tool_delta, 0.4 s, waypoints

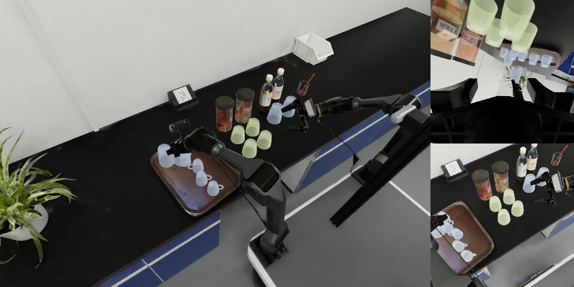R 330 813 787, -94 35 -5, 16 31 -94, 84. L -136 800 614, -36 81 46, -85 -8 -53, 59. Camera 1002, 0 78 62, 100 0 0

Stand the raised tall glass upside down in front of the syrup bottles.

R448562544483492482501 L505374430515490554459
